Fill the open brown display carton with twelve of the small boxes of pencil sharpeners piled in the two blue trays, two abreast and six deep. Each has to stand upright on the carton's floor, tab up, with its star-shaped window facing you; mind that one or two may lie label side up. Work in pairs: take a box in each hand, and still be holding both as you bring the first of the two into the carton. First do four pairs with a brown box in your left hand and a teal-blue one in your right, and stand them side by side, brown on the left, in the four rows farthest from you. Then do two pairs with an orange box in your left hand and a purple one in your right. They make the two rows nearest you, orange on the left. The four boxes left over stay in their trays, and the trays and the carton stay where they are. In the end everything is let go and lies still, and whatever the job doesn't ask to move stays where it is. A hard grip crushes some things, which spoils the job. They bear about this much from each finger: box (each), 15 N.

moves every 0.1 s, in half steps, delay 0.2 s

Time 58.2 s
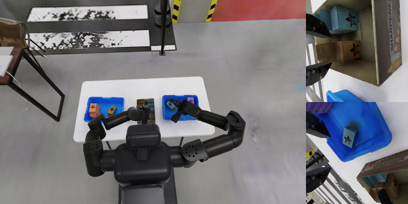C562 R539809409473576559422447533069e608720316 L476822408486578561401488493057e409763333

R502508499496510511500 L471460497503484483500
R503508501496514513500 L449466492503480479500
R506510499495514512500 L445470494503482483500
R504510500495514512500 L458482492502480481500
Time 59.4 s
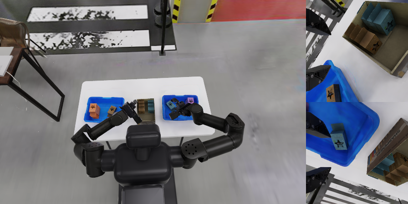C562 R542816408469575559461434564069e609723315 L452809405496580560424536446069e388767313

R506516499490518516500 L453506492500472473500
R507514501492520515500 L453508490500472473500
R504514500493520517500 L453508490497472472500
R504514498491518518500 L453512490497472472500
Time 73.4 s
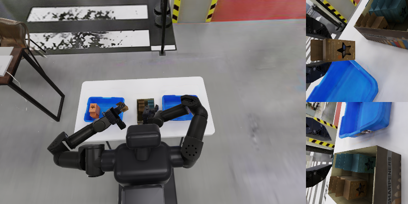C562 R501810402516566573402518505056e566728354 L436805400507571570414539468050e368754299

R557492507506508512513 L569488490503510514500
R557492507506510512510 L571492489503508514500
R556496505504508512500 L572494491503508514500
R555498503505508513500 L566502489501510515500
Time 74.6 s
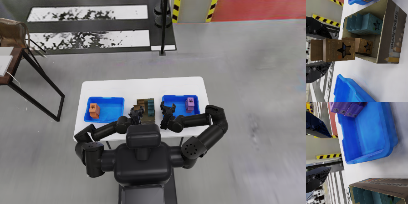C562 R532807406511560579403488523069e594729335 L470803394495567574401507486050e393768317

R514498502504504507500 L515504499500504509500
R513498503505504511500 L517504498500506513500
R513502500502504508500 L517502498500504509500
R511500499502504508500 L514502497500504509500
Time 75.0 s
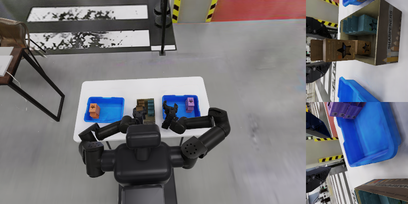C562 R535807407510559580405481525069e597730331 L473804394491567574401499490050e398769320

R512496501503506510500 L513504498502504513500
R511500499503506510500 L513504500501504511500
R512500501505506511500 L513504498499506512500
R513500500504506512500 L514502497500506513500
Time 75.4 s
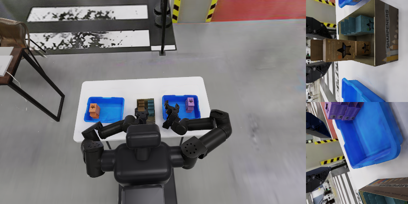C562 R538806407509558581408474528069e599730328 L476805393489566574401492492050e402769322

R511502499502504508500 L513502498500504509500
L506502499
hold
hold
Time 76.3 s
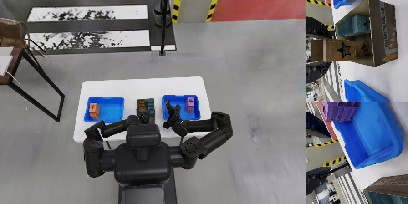C562 R539806407508556582410469530069e600731327 L477809393486565575401484495050e405770323

L498558505
L496550506
L498554514
L496550518
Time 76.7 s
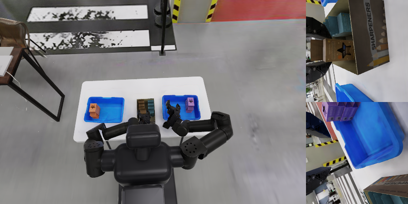C562 R539806407508556582410469530069e600731327 L478821395486565575401485495050e407772321

L497536521e515508495
L498520519e512506496
L497512513
L499504507
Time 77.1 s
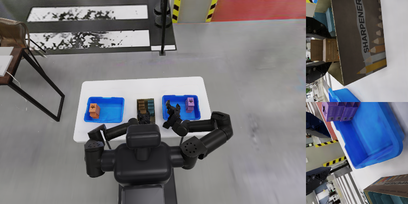C562 R539806407508556582410468530069e600731327 L477829399486565574401484495050e408773321

L500500504
L500498504500500500514
L501498506500500500506
L501492506
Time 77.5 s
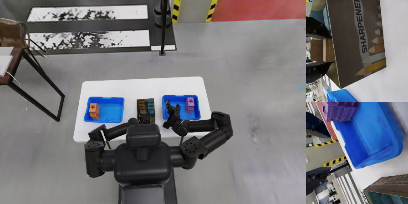C562 R539806407508556582410468530069e600731327 L477830400486566574401484495052e409773321

L502488504
R506500499501506511500 L501470502
R513500498504514521500 L501456502
R518504495502516521500 L497438504505492488500
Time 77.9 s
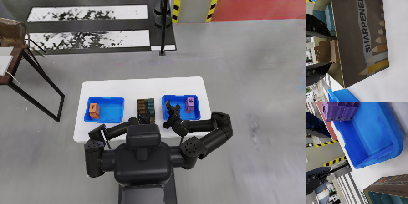C562 R540806407507556582412465531069e600732326 L477827400486566574401483496057e409773321

R515506495502514521500 L493428504507482478500
R513502498501510515500 L493448499504486482500
R510504497501510515500 L471462497504486482500
R511500499503512519500 L445466494504482478500
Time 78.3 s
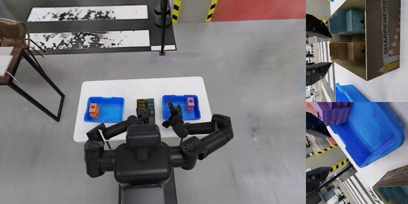C562 R543807407507556583421453539069e601734324 L477814400486565575401494487057e405772320

R511504495501510515500 L447472493503484480500
R512502496500512518500 L453482492506484477500
R514502497501516524500 L453490492508480471500
R516500496504516525500 L446498491506476472513e470516437
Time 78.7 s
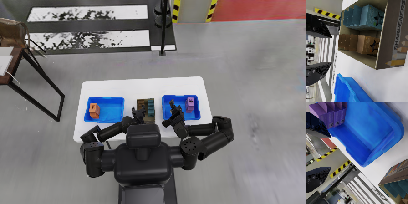C562 R545807406507556583432442545069e602735321 L467808399488564576404510476057e398773314

R518502495504516525500 L448500490505478470513e475516437
R518502495502516526500 L446504491507478470510
R516500496502516526500 L443504493505476470500
R514500497502516526500 L445504490505476470500
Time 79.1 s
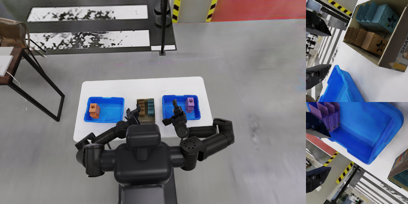C562 R549807406506555583450429550069e603737318 L456808398489562577413532462068e392775303

R514500497502516526500 L446502491507476470500
R516500496504518525500e507516470 L445504490505478470500
R516500496504518525500e507516470 L446504491505478470500
R518504495502516526500 L445502492505478470500
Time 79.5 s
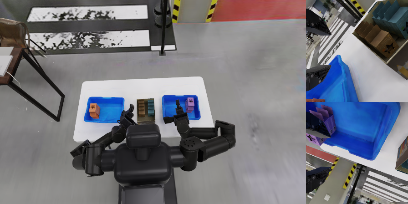C562 R552807405506554584471421553069e605738313 L446808397490561578430552450069e387775292

R518496500502516526500 L445504490505478470500
R515496499502516526500 L445502492505478470500
R513496500504516525500 L446504491505478470500
R517498498504516525500 L445500492505478470500
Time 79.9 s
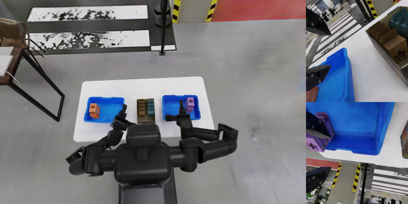C562 R556808404506554584493416555069e607740308 L435809395492560579453568444069e384774283

R517498498503516528500 L445502490504478469500
R518498500503516528500 L444500490504478469500e496496453
R519498502504516525500 L445502490505478470500e499496453
R521500501504516525500 L445500492505478470500
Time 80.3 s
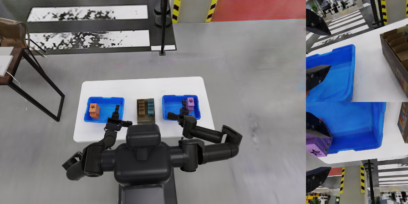C562 R559808404505554584516416552069e609739303 L424809394493559580479578441069e382772275

R520500499504516525500 L446502491504478469500
R522500500503516523500 L443498493504478469500
R520502499502516526500 L442500491504478469500
R522500500502516526500 L442498491505478470500
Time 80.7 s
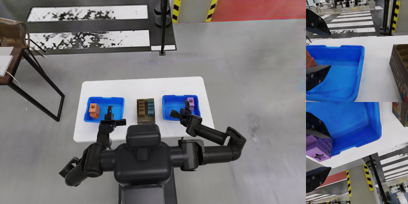C562 R562808403505553585537420547069e610736299 L414809393495558581507581442069e382771266

R522502500504516525500 L442500491505478470500
R522502500504516525500e507486483 L443498493504478469500
R521506496501516524500 L442498491504478469500
R521504496501516524500 L443496493505478470500
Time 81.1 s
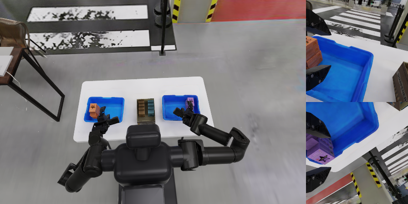C562 R566808403504552585558429540069e612732296 L403810391496557582534578448069e385771259

R521504498502516526500 L440500492504478469500
R521504498502516526500 L438502493504480469500
R521506496501516524500 L437502491503480470500
R521506498502514526500 L442502491503478470500
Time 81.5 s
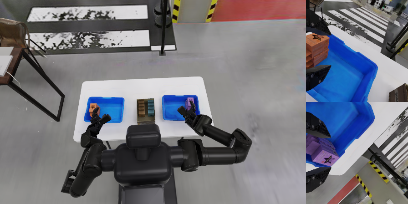C562 R569809402504552585575441532069e613728295 L393809390498555584559568457069e391773253

R521506498502514526500 L447504493504478469500
R522510495501516524500 L453506495504480469500
R518508495502516526500 L455504496503480470500
R520510495502516526500 L460504496503478470500
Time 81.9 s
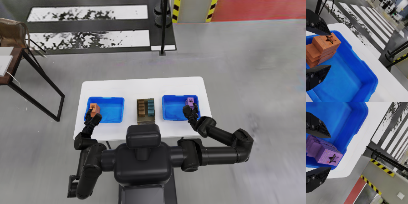C562 R573809402504551586587457522069e614725294 L384811389498553584579552468069e398776251

R521512496501516524500 L464506496503478467500
R512510496500508513500 L479506497502488481500
R510510497501508515500 L479506499503488483500e496500502
R510510497502512521500 L481508498501486475500e497500504
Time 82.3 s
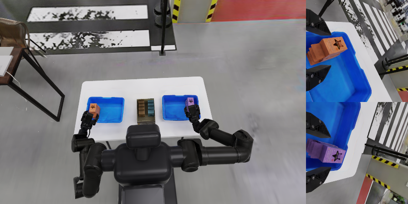C562 R576811401504551586595471513069e614724293 L378812388499552585591536480069e404779253

R509510495501510515500 L479510495500488482500
R505512497500508513500 L486506498503488483500
R506512499501510520500 L489512496502486477500e506504504
R508512498500510518500 L487510497501488479500e495500503
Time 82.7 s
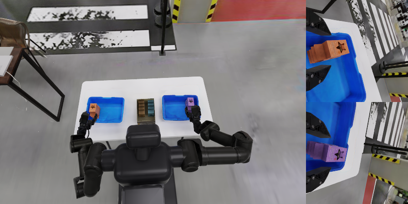C562 R578812401504550587598483506069e614726293 L376813388500551586597521488069e404780254

R505514497501512520500 L489510496500488478500
R502514499501514524500 L493514499501484470500
R501512497501508515500 L494510501502488481500
L493502499500496496500e488494495
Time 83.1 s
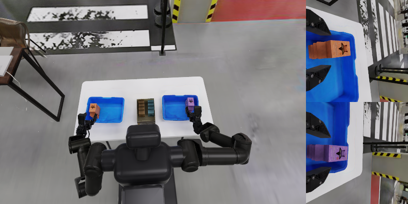C562 R578815401504550586600498497069e614728292 L375816388501550586600502498069e406781255

L495500498e479490490
L498504496
L501504497
hold
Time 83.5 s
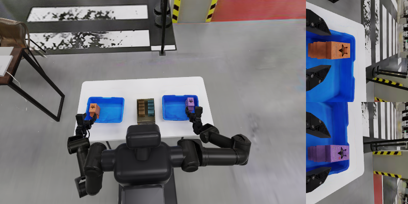C562 R579815401504550587600500496069e613730291 L374816388501550587600500499069e406781256

hold
R502514513 L499518516500500500496
R504526525500498500500 L499536534
R506526533500498500495 L500542545500500500495
R507522537502498499495 L501540547500500500493e473500536
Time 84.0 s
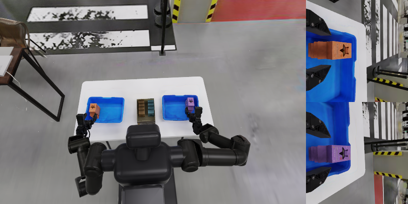C562 R578819402502550586600500497069e612734290 L374820391501550586600500499067e405781258

R506522535502496499493 L501522529500500500494e471494517
R507526532500498500494 L502506508
R506514521500500500493 L500500500500500500493
R503500510503500501493 L500500500500500500493
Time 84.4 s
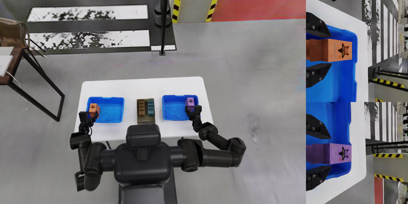C562 R579825409500551586600500499062e610742290 L374825397500550586600500500060e402782262

R502496504502500499493 L500498500500500500493
R501498502500500500493 L500498500500500500493
R501500502500500500493 L500500500500500500493
R499498503500500500493 L500500500500500500493
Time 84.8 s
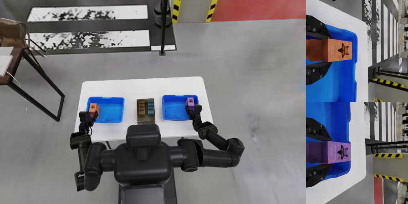C562 R580825410500550587600500499054e609744290 L374824397500550586600500500052e402782262

R500498500500500500493 L500500500500500500493
R501498502500500500493 L500500500500500500495
R501498502500500500495 L500500500500500500495
R500500500500500500495 L500500500500500500506
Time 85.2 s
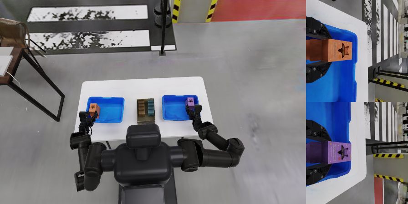C562 R580825410500550587600500500050e609744290 L374824397500550586600500500050e402782262

R500480500500500500506 L500480500
R500460500 L503460501
R475446495495494485500 L527448504501506511500
R448444486489490470500 L555450508500512522500e477486485
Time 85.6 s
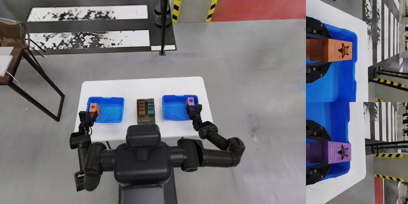C562 R580821410500550587600500499050e610741291 L375821396501551586600500499050e401781262

R429444489490488471500 L552472505500514522500e471484488
R427452490492488475500 L532490502498514519500
R439462490492490479500 L513500500497510517500
R437464491492488479500 L514494502499510516500
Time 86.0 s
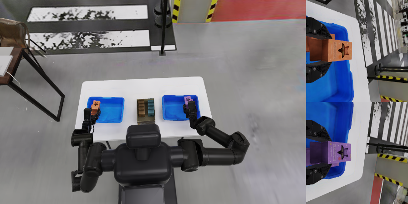C562 R570813406507557582597479506050e611735295 L383815397500551586599514491050e397779260

R435464490490488476500 L516494501498510519500
R444468495494490483500 L514496502499510516500
R457474499491486482500 L517496503500512518500
R468482494486484473500 L519496502498512523500
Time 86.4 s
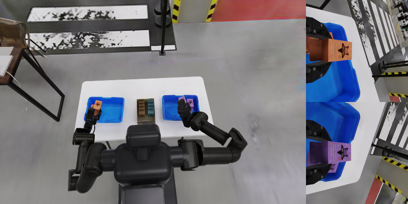C562 R558807403510562578592465516050e609740300 L385814398500552585595526484050e392776260

R463474498487482471500 L523494502498514523500
R462476499486482471500 L523496502498516523500
R462478501485480474500 L521496501498516523500
R463480503485480474500 L523496502498516523500
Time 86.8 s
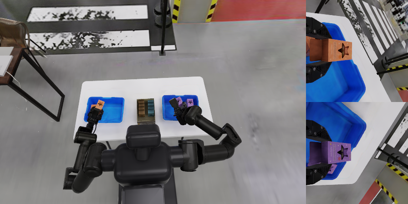C562 R551804400516569570578447534050e601747311 L389813398499553585586543474050e386773261

R465480502486480473500 L523496502497514526500
R462484501486478476500 L523496502497514526500
R465486497483476475500e468462574 L525492505498516523500
R468488498485476474500e472444577 L522494504498516523500
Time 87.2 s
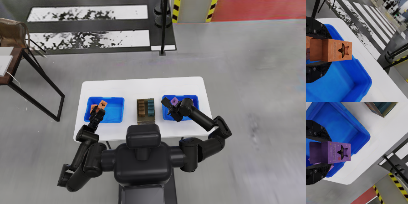C562 R545801399519574565562440550050e594748323 L393813398498554584575556465050e381769263

R471488501486474473500 L522494504498516523500
R467492497485474474500 L523496502498516523500
R468490498485474474500e461418569 L521494503498516523500
R470490497486472473500 L524494503498516523500
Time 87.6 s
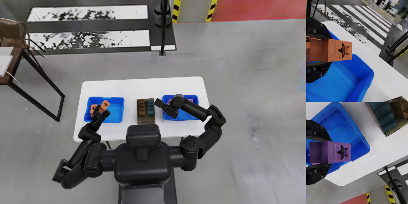C562 R536800397521579558538439570050e585736339 L398812399498556583558568456050e375764267

R470490497487472475500 L522494504498516523500
R470494495486472476500 L524494503497516524500
R472492498488470477500 L522494504497516524500
R470492499490470476500 L525492505498516523500
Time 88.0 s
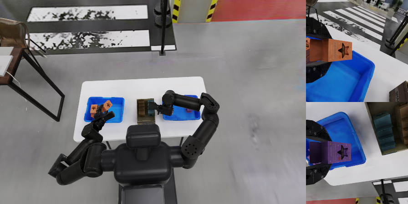C562 R530800395522582553516443581050e576722349 L401811399497557582542575449050e370761272

R469494496490468476500 L522494504498516523500
R469496496488468477500 L524494503498518523500
R468498494489468479500 L521494503498516523500
R468500494489468479500 L521494503498516523500
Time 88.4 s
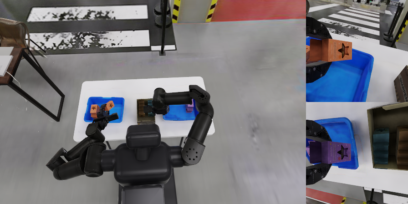C562 R523800394524583550488451587050e563708356 L406811399497558581522580444050e367757279

R468504489489468479500e437446505 L524494503498516523500
R468502489490466480500e430432499 L521494505498516523500
R472502494492466479500 L521494505498516523500
R475502495491466478500 L519494506498516523500
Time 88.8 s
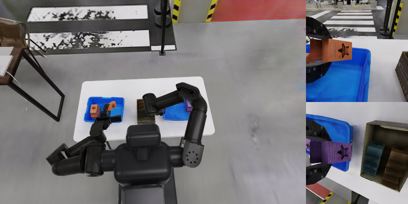C562 R515801392524584549462462584050e550697357 L410810399497559581501581441050e366755284

R471506492491466478500 L521496505497518521500
R473502496492468479500 L520496503498518523500
R472504494492468479500 L518494504498516523500
R473504496494466479500 L520496503497516524500
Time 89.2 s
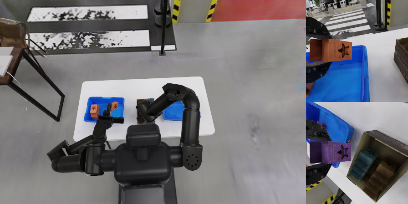C562 R508802390524584548437476574050e537687356 L414809400496560580480578441050e365754288

R471506492492466479500e491514505 L519492506498516523500
R471510488490468480500 L521494505497516521500
R473516482491470482500 L521494505497516521500
R472514485491468482500 L522494507498518523500
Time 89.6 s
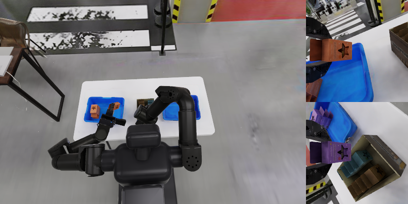C562 R501802389524583550418490557050e531686354 L418809400496562579460571442050e366753292

R474514484490468480500 L521494505498518523500
R478512488492468479500 L521494505497516521500
R490510494495482489500 L512494505499508512500
R491508496495482489500 L512494505499510512500
